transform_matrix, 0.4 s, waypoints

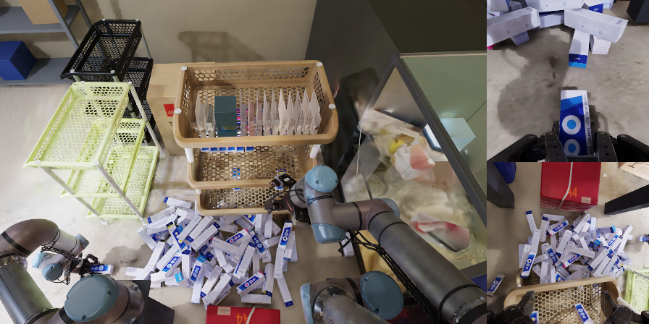R 284 -152 118, 12 25 -96, 0 97 25, 88. L 245 774 -552, 3 -61 -79, -100 -3 -1, 41. Camera -114 -22 1028, 56 0 -83, -1 -100 -1
right matrix: -0.993 -0.003 0.120 0.284 0.027 0.968 0.250 -0.152 -0.117 0.251 -0.961 0.118; gripper: 0.088
left matrix: 0.016 -1.000 0.026 0.245 -0.792 -0.028 -0.610 0.774 0.611 -0.011 -0.792 -0.552; gripper: 0.041

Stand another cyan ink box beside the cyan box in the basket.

right matrix: -0.993 -0.003 0.119 0.284 0.027 0.968 0.250 -0.152 -0.116 0.251 -0.961 0.118
left matrix: 0.015 -1.000 0.024 0.246 -0.793 -0.026 -0.609 0.774 0.610 -0.010 -0.793 -0.515; gripper: 0.001
